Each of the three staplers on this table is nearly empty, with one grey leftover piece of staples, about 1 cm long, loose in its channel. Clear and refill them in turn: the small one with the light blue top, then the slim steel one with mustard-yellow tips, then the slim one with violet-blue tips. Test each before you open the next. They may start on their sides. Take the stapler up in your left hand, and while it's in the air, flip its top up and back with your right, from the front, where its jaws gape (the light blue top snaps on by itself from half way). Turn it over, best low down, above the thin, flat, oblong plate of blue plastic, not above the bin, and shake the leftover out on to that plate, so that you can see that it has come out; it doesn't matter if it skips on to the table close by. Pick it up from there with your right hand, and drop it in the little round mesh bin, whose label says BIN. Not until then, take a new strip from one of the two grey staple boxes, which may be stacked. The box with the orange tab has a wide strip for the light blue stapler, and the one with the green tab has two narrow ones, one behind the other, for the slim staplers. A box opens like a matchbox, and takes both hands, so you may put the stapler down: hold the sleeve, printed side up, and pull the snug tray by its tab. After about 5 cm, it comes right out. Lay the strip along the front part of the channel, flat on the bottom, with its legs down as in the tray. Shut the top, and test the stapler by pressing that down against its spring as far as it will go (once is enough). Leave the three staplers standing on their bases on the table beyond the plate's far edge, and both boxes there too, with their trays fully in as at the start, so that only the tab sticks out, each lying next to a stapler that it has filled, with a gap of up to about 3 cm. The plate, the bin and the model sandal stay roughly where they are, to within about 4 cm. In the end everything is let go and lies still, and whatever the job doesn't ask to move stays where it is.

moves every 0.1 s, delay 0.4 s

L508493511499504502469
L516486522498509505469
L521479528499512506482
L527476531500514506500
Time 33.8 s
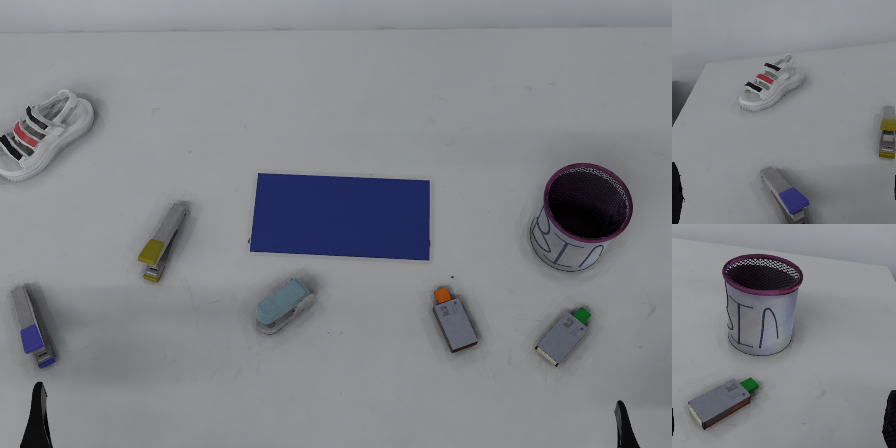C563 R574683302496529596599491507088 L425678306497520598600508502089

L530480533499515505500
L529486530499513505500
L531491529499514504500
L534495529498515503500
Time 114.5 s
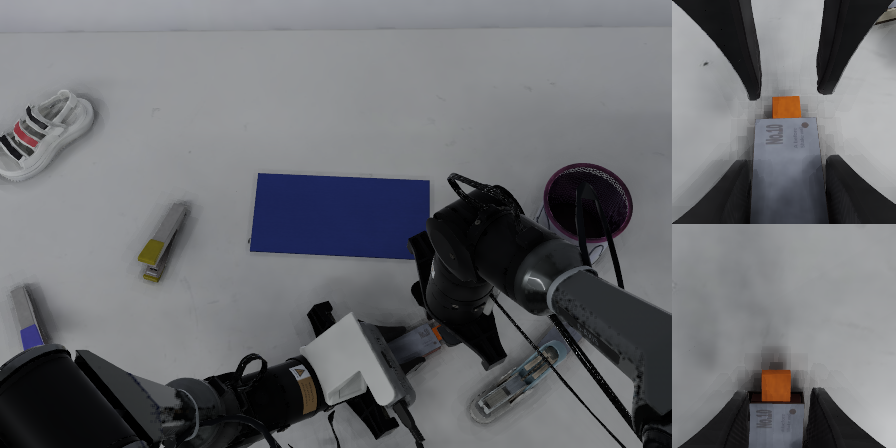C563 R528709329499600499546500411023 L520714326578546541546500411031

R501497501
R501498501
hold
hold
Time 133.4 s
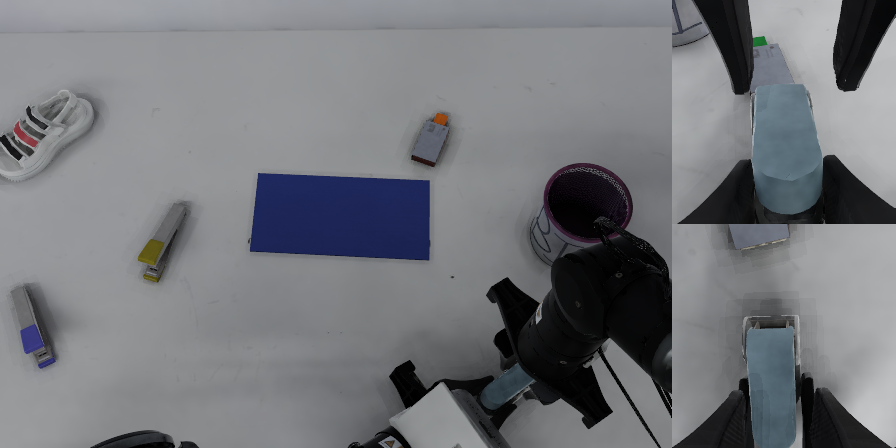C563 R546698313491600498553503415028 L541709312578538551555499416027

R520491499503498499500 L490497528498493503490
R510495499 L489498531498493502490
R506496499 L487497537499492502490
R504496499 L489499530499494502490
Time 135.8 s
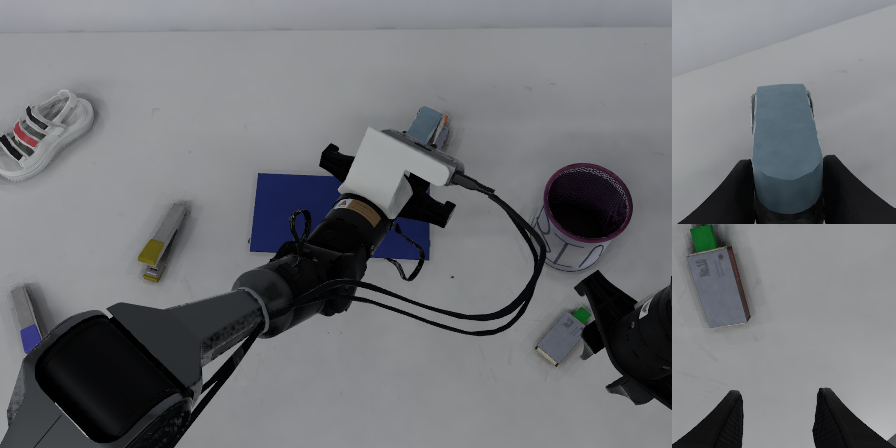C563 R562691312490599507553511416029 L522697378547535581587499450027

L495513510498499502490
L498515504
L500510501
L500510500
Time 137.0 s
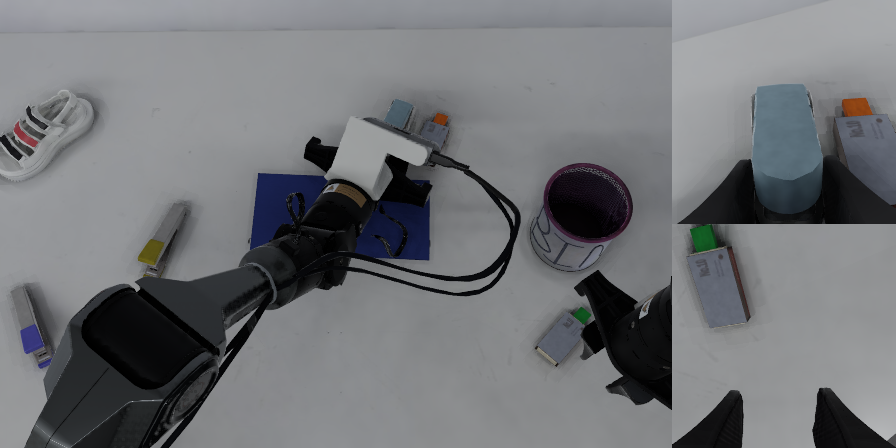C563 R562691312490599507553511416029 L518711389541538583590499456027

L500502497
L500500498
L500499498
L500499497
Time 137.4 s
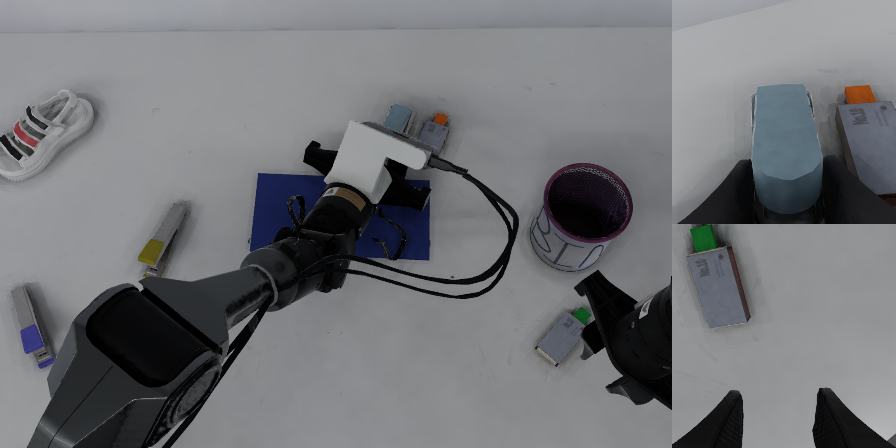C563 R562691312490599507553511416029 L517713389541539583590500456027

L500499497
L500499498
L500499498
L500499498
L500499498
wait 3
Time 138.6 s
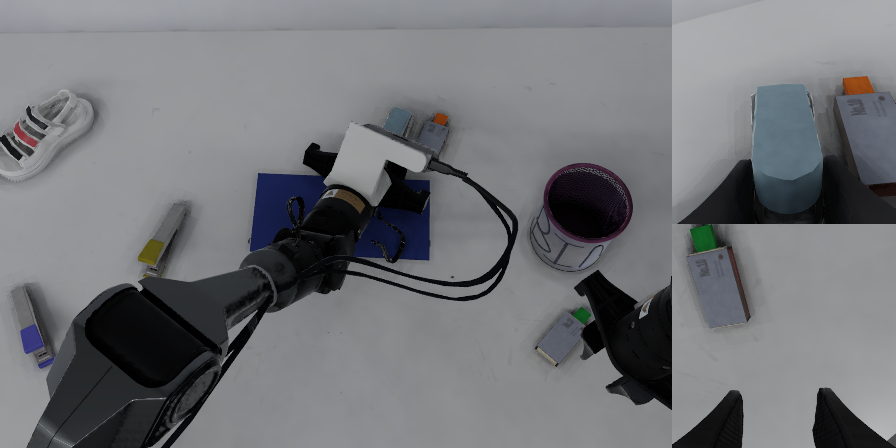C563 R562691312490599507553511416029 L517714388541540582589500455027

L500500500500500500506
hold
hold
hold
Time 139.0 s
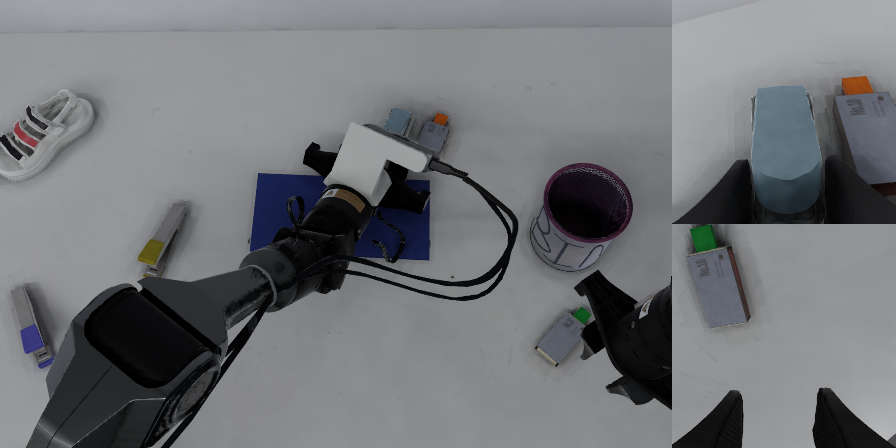C563 R562691312490599507553511416029 L517714388541540582589500455034

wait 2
L496494492
L492486484
L482484477499499500512
L475484474499498500512
L478489479499498500506
L474494480498498500500
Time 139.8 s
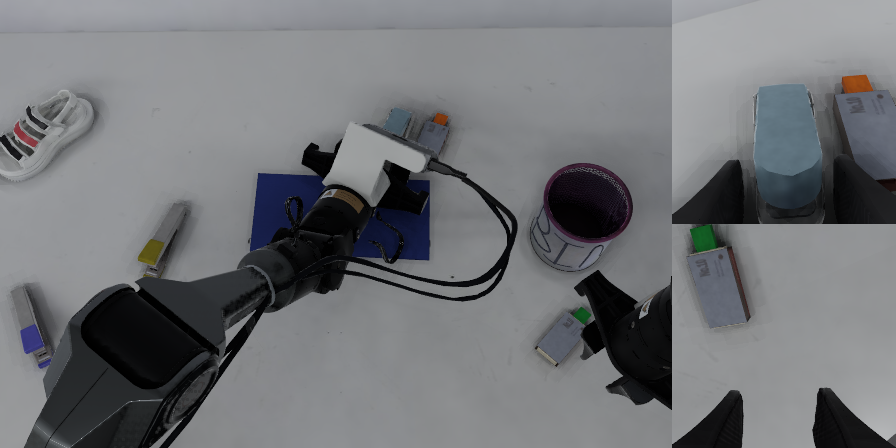C563 R562691312490599507553511416029 L516713387541541582589501455037

L469496480497497500500
L466498479497497500500
L465497479497497501500
L464497478497497501500
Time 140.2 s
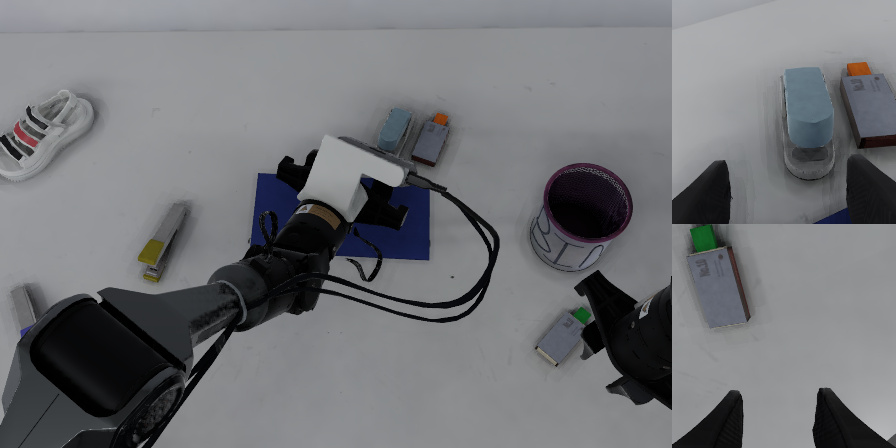C563 R562691312490599507553511416029 L509707380539542582590501456048

L466498478496497501500
L465498478496496501500
L464498478496496501500
L466500479496497501500
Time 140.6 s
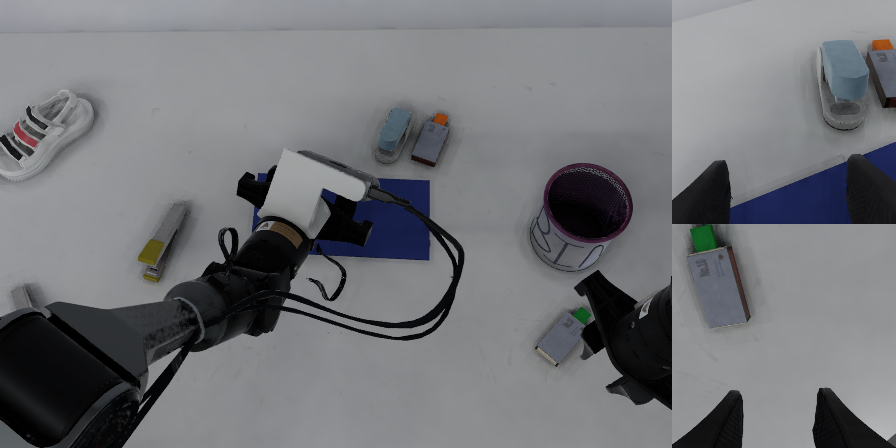C563 R562691312490599507553511416029 L498704373536545582591501459048

L465501479495497501500
L465501477494497501500
L467503478494497501500
L467504478494496501500
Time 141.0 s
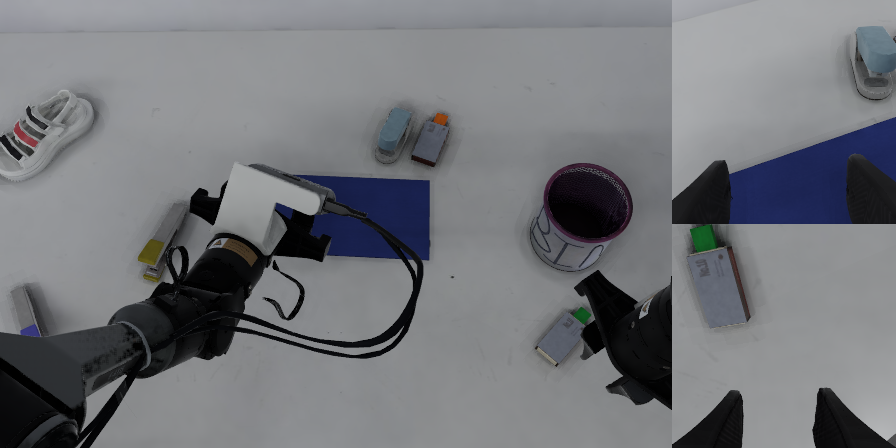C563 R562691312490599507553511416029 L487699366533546582593501462048

L465504478493496501500
L467505479493497501500
L466507478493497501500
L464510477492497501500
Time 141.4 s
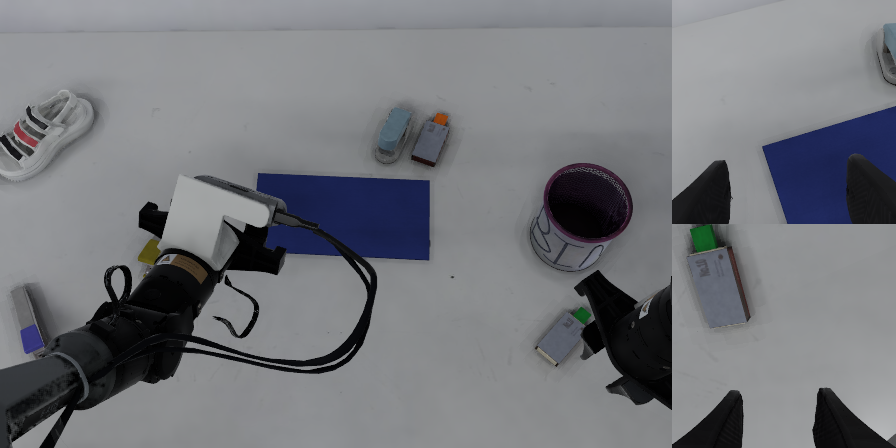C563 R562691312490599507553511416029 L476693360531546583594500465048

L467512479492496501500
L471526480494497501500
L473539480495498500500
L477543482496498500500
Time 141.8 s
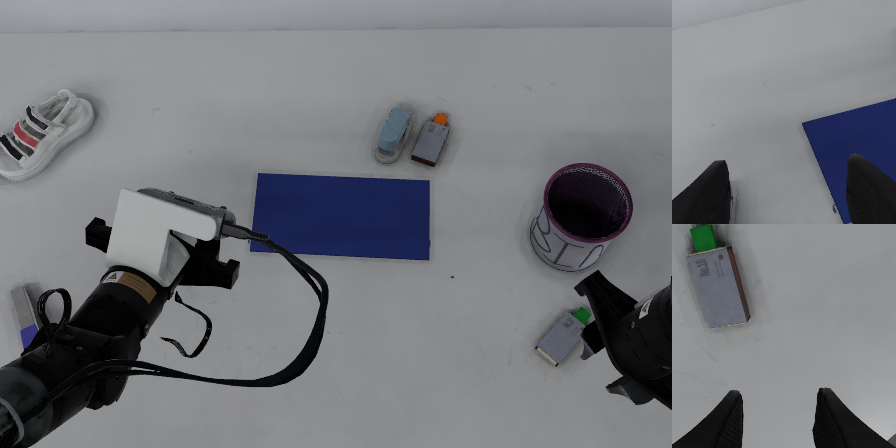C563 R562691312490599507553511416029 L464688354528547584595500468048

L483544485497499499500
L487545488496499500500
L489544489495499500500
L491540490494499500500
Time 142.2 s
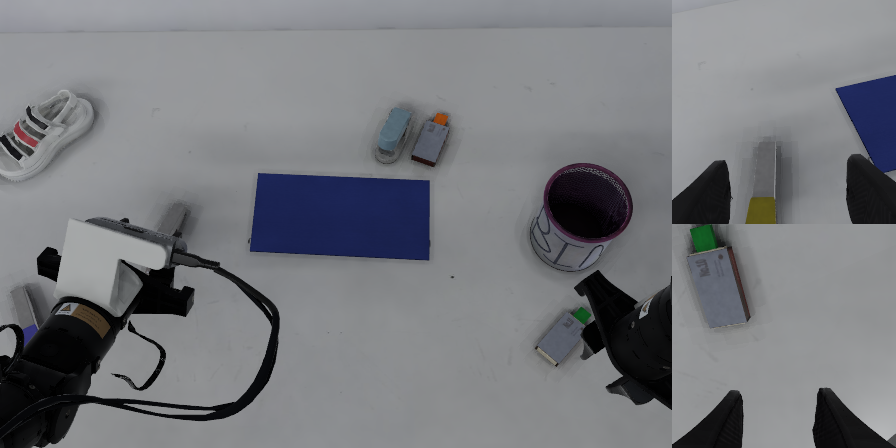C563 R562691312490599507553511416029 L454690347526548584596500470048

L492536491495499500500
L494530493495499500500
L495528494493499501500
L496526495491499502500
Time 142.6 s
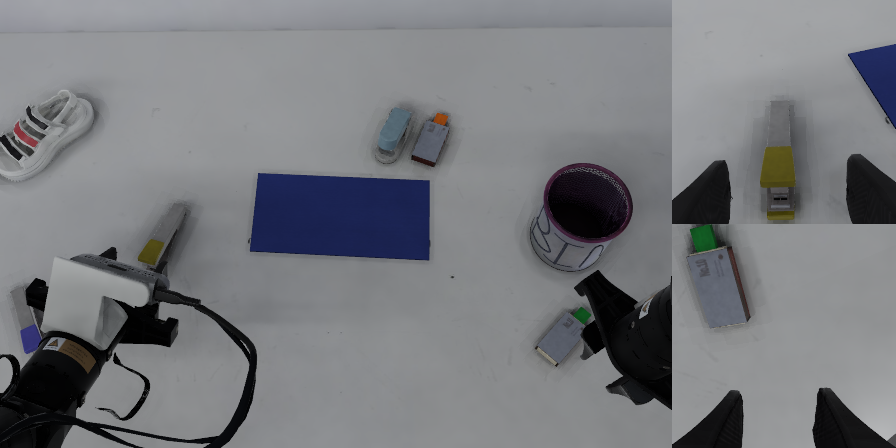C563 R562691312490599507553511416029 L450698344526546585596500470048

L496523497492499502500
L497520499493499502500
L498517501494499501500
L499516502495499501500
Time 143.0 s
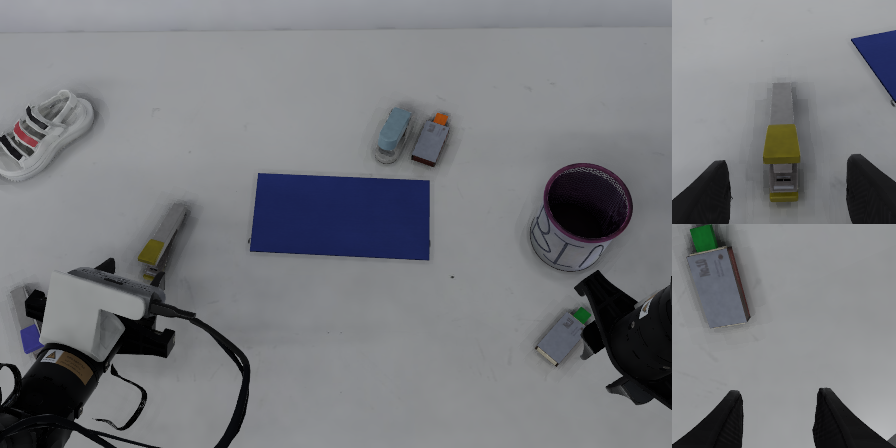C563 R562691312490599507553511416029 L449701343527545585595500470048

L499514503496499501500
L499512504496499501500
L499513503496499501500
L499515501495499501500
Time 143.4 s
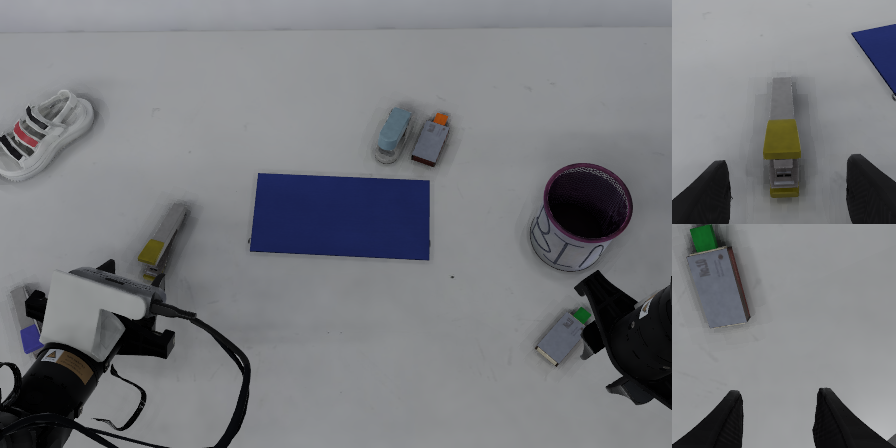C563 R562691312490599507553511416029 L449702343527546584595500470048

L499516500495499501500
L499516500495499501500
L498516500495499501500
L498516500495499500500
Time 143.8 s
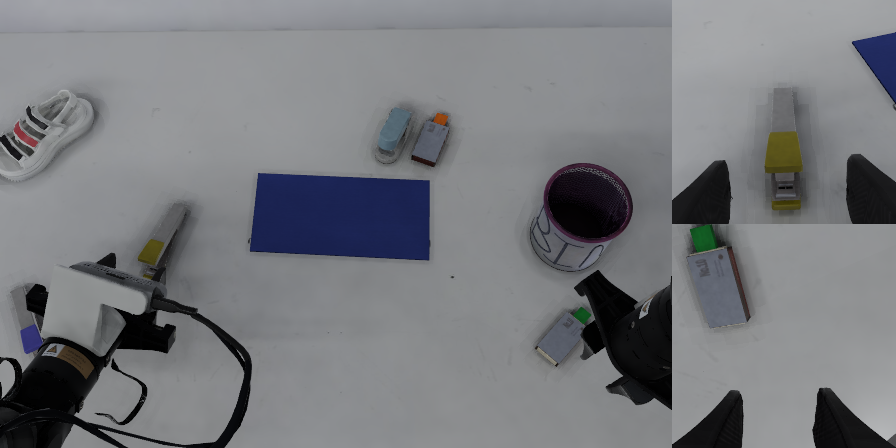C563 R562691312490599507553511416029 L449701344527545585595501469048

L498515499495499500500
L499511499496499500500
L499506500
L499503500
hold
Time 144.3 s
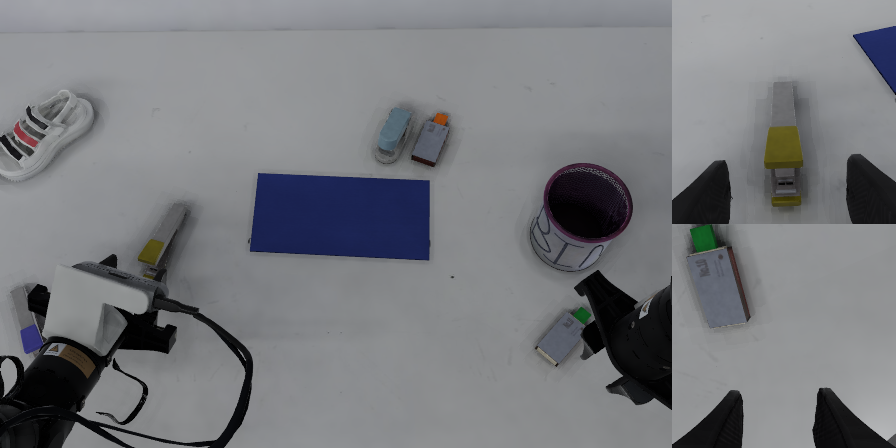C563 R562691312490599507553511416029 L449703344527547584595501469048

hold
hold
L501505503500500500488
L502509507500500500488
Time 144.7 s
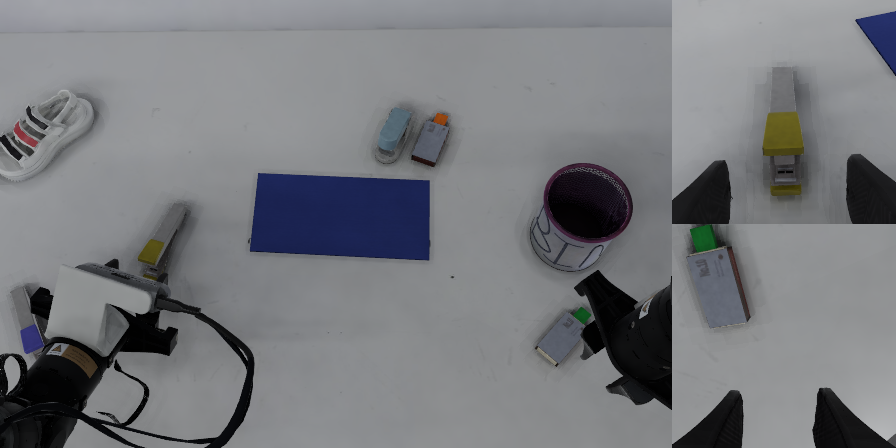C563 R562691312490599507553511416029 L449705344526549583595500469048

L502511511501500500494
L503509513
L503508512503501500500
L503508512503501500500
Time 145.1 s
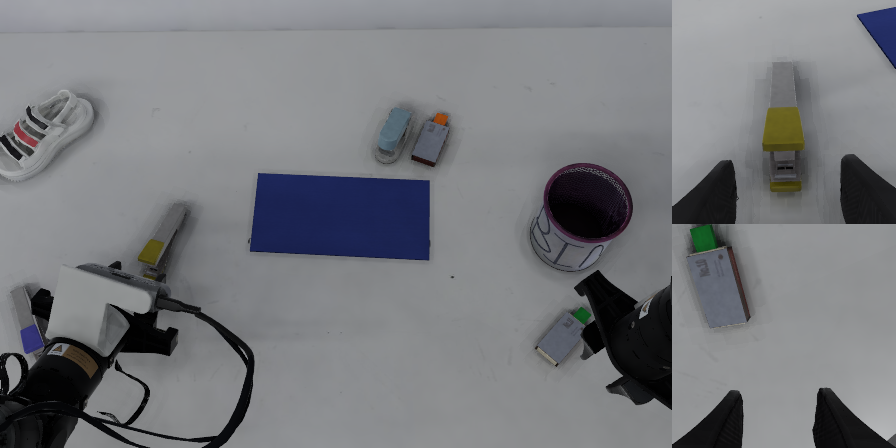C563 R562691312490599507553511416029 L449706344526551582595500470040

L504507512503501500500
L504506511503502500500
L503502508503501501500
L502498506503501501500
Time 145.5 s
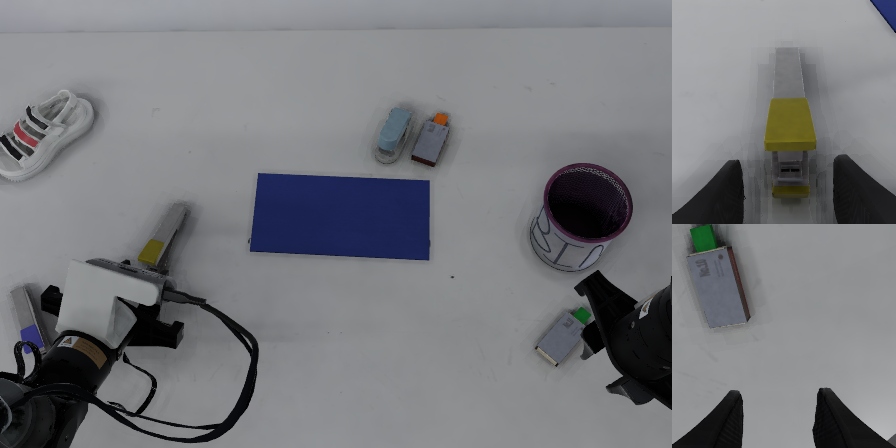C563 R562691312490599507553511416029 L450712347526551582596499471037

L502498502
L501498501
L501498500501501501471
L501498500501501501471
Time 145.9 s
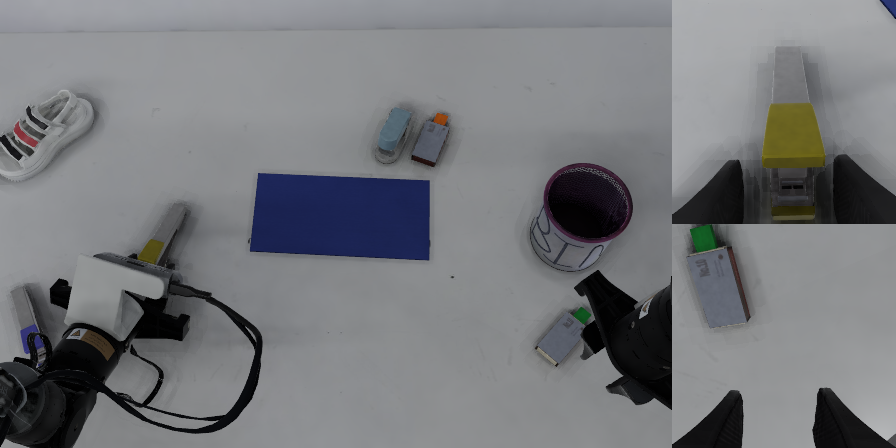C563 R562691312490599507553511416029 L450714350526550582596499470037

L501498500501501500484
L501498500501501500491
L501498500501501500491
L501498500501501500491
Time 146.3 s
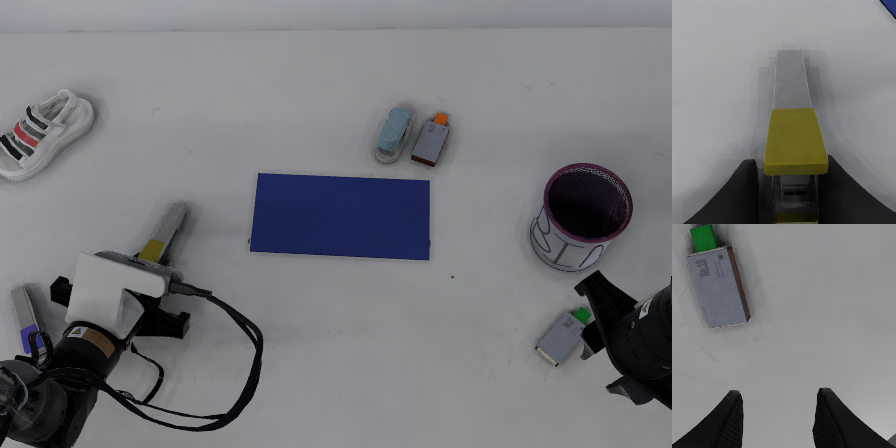C563 R562691312490599507553511416029 L450714351526550583595499470021

R487499507502500503509 L502489500
R474497515504499507509 L503480501501501501490
R465496519504499510505 L504474501
R458496523505499512500 L514476502505505502490
R456496525506500513500 L524479504508509503490
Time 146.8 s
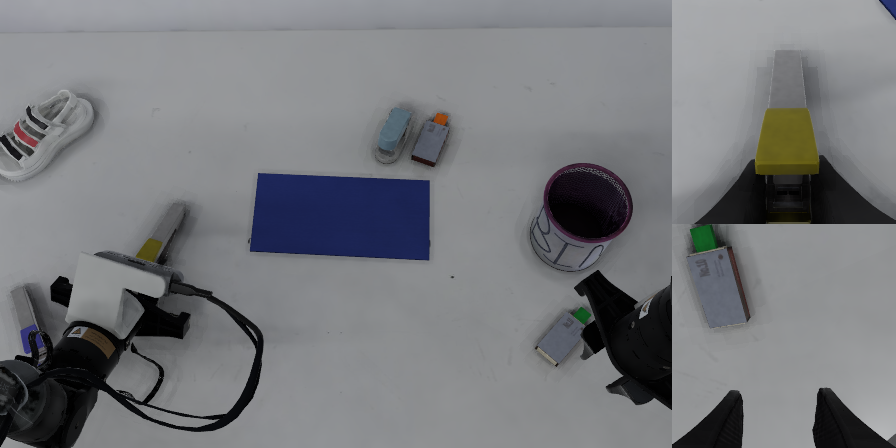C563 R562691312490599507553511416031 L450714351526550583595499470018

R456494526507500513500 L531480505511512504490
R456493526507500514500 L533481505512513505490
R455492526507500514500 L534483505512513505490
R456491525507500514500 L532486503511512505490
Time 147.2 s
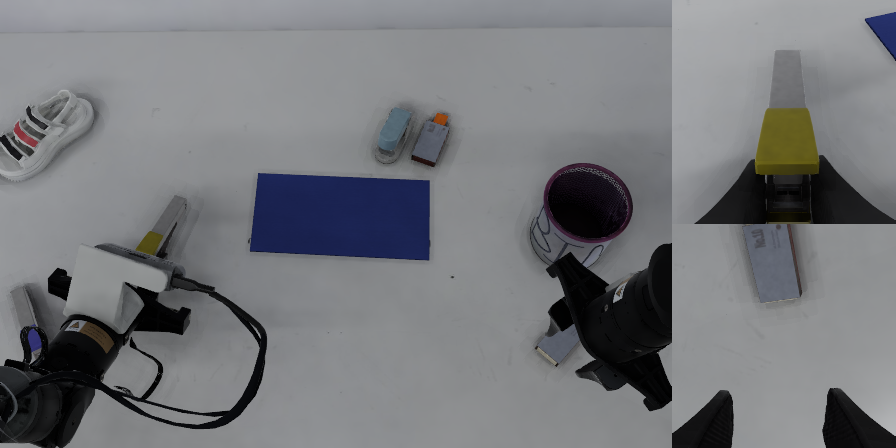C563 R553690318482598511554519418037 L452709350527550582595502468018

R455490526507499514500 L532488503511512505490
R455489527508499514500 L533488503511512505490
R456489526508499514500 L532488504511511505490
R456488526508499514500 L533486504511512505490
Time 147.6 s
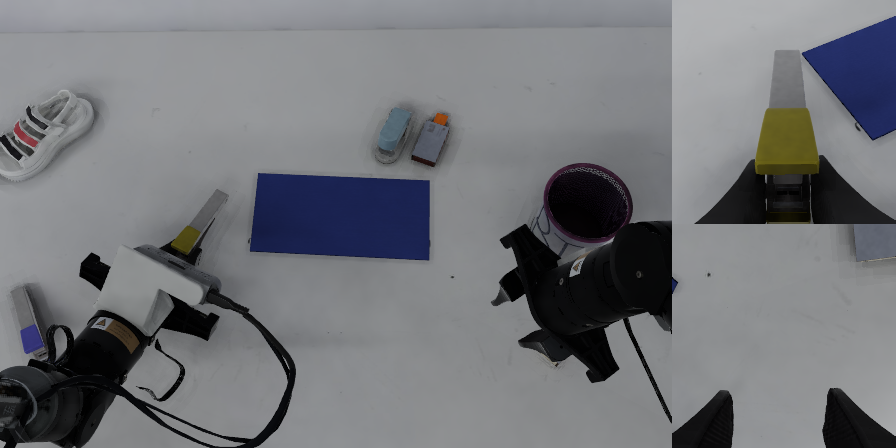C563 R541689325470594516551530419037 L462705351537544582588511455018

R455486526508499514500 L533485504511512505490
R458486525508500513500 L531485504511511504490
R457486525508499513500 L534485503512512504490
R456487525508499514500 L536484503512513505490
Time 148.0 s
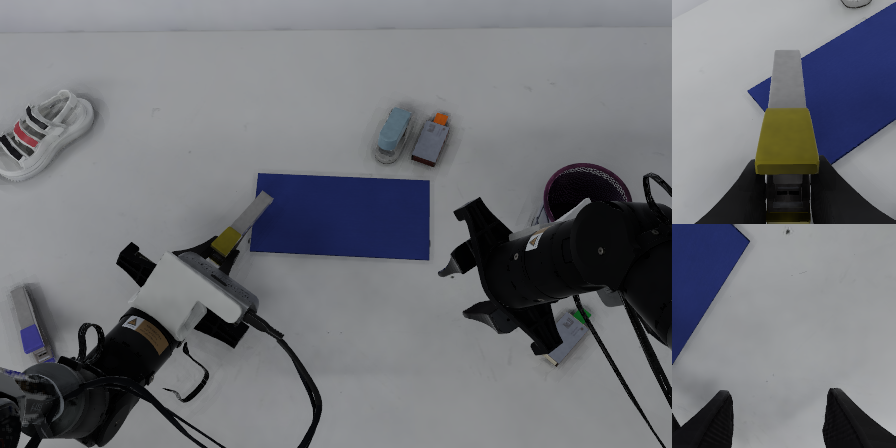C563 R528688332459589520548540422037 L472704350545539580580522444018

R460487523507499513500 L533484503511512504490
R473488516505500509500 L535483503512513504490
R484489509504500506500 L535484502512513505490
R492489505503501504500 L532485502510511504490
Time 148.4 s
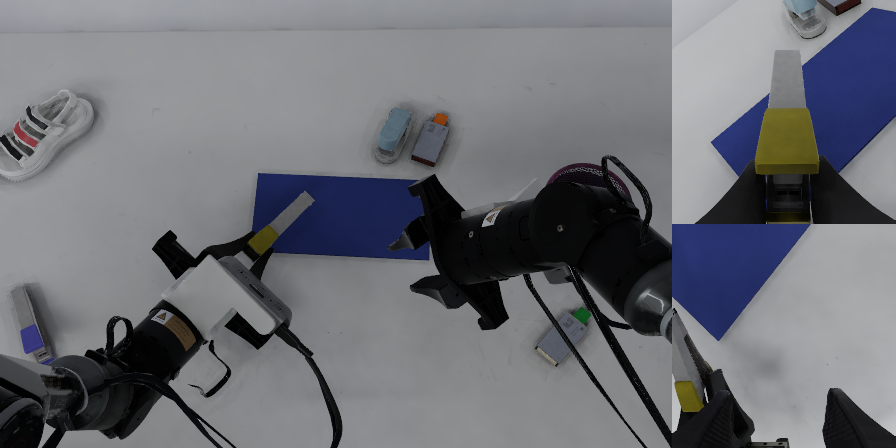C563 R516688338449583523545548425037 L482703351553535577570533437018

R494488504504501504500 L528486501509510504490
R494488504504501504500 L524488501507509503490
R494488504504501504500 L521489501507508502490
R494489504503501504500 L518489501506506502490
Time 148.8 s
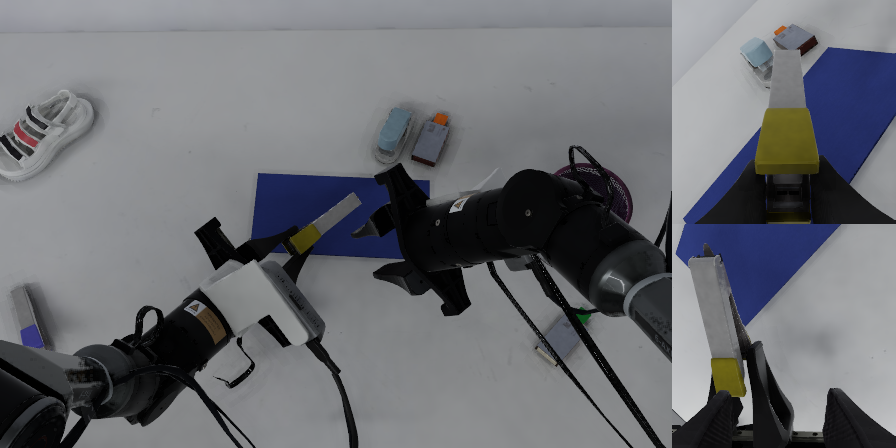C563 R509689342444580523544552427037 L492700351562531572558544432018

R494489504503502503500 L515489501505505501490
R494489504503502503500 L513488502504504500490
R494488504503502504500 L510488502504503499490
R496489505503501503500 L507490501503502499490
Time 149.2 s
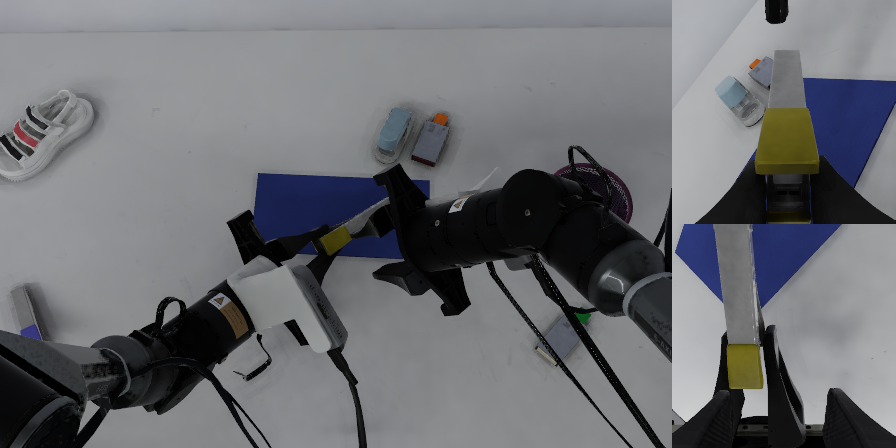C563 R509689342444580523545552427037 L499700351567530568548551429018

R497492504503501502500 L505491501
R497494503 L503492500
R497494502 L503494500501501499490
R498494502 L503493500
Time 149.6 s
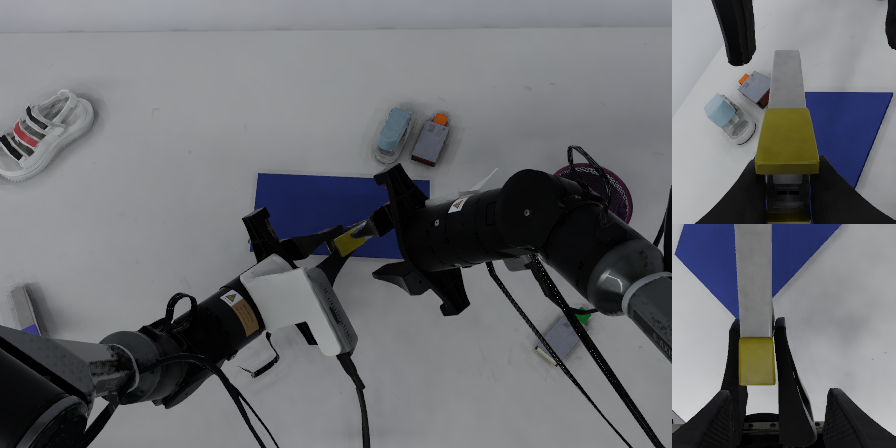C563 R509689342444580523544552427037 L502700351569530565544554428018

R498495501 L503492500
R498495501 L502491501
R498494501 L502490501
R498495501 L502490501
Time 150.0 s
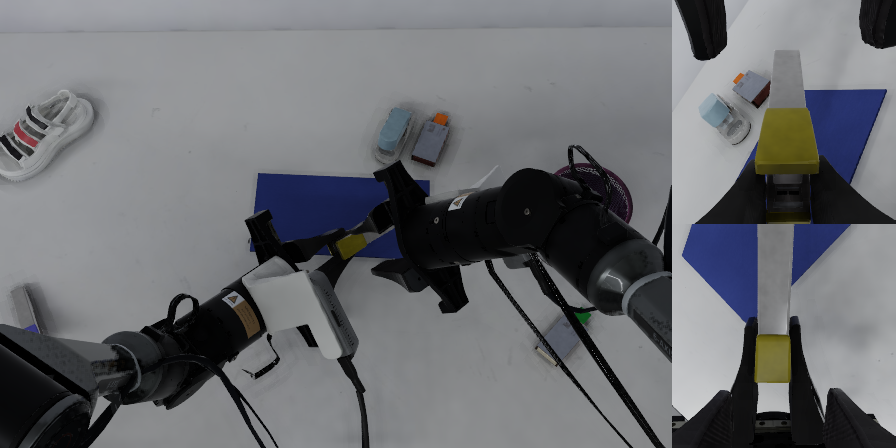C563 R509688342444579524543553427037 L503700350570531565542555428018

R499496500 L502490502501499497490
R499496500 L502491501
R500497500 L501491501
L500492502
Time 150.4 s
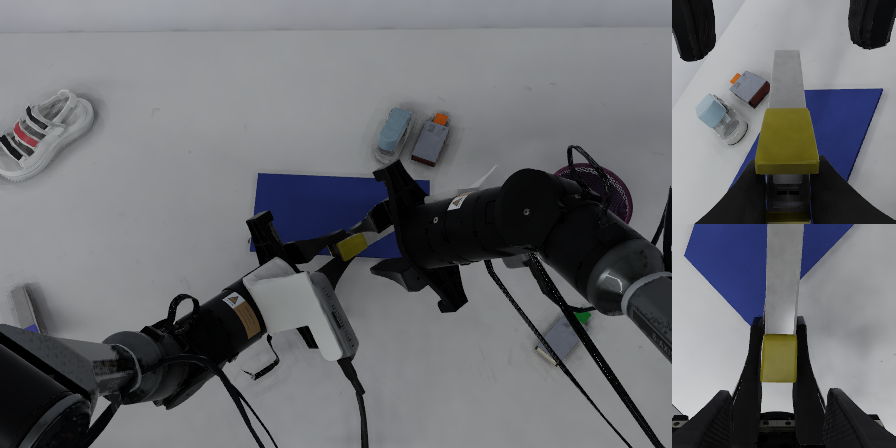C563 R508688343444579525543553427037 L503701350570531564542555428018

L500494502
L500496502
L500497502
L500498501
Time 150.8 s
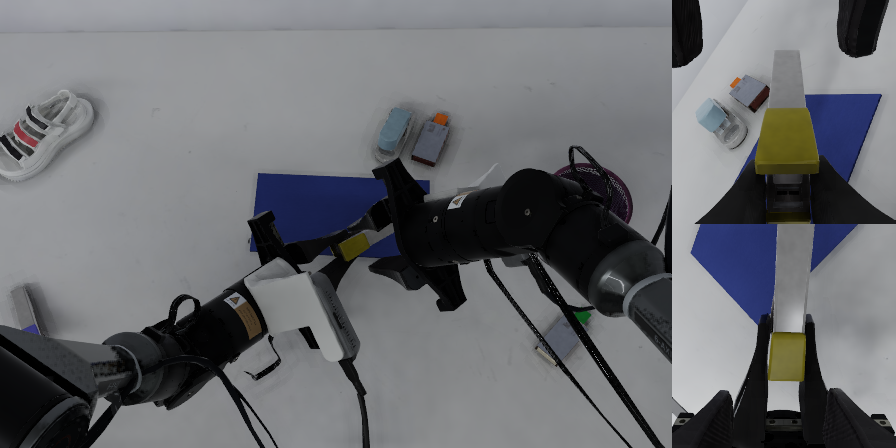C563 R508687343443578525542554428037 L503700350570531564542555428018

hold
hold
hold
R495506502
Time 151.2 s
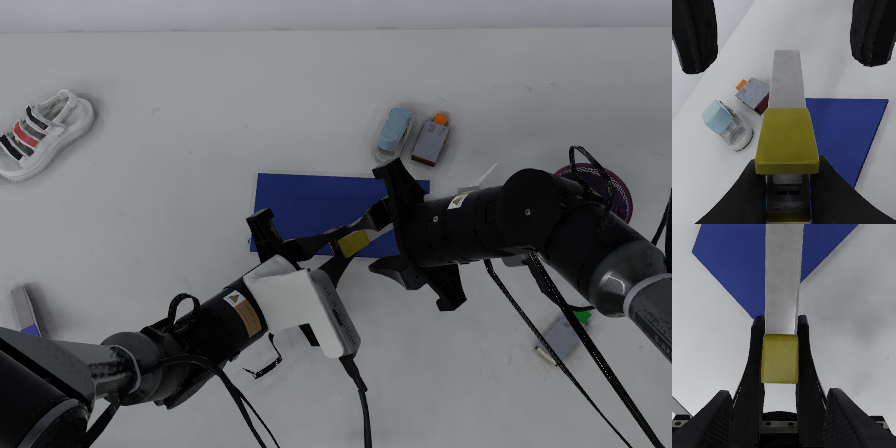C563 R508687343443578525542555428037 L503699350570530565543555428018

R491511504500500501500
R488515505500501502500
R487519506
R489518505499501501500
R491517504
R495512502
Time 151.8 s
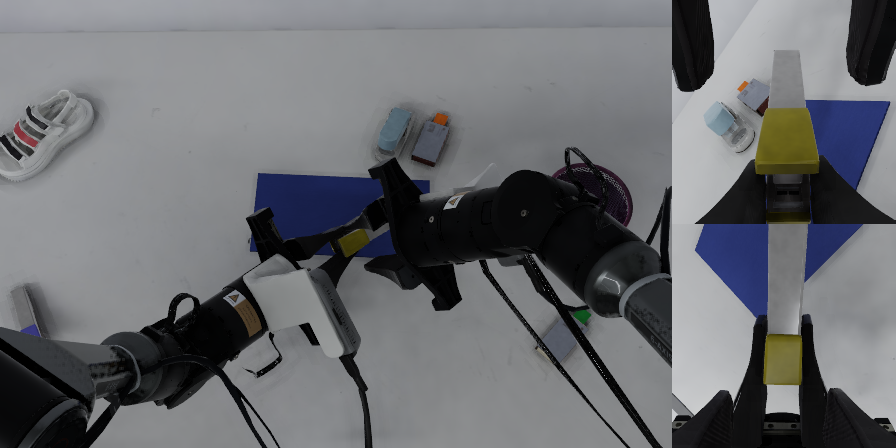C563 R506688343442577526542556428037 L503699350570529565544555428018

R497508501
R499505501
R500504500
R500504500499500500495
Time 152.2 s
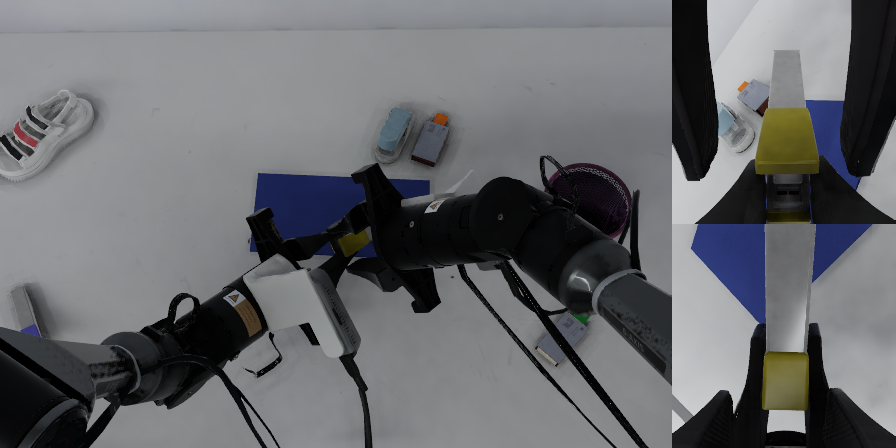C563 R502692345441576527540556428037 L503699350570529565544555428018

R500504500499500500495
R500504500499500500495
R500503500499500500495
R500501500500500500495
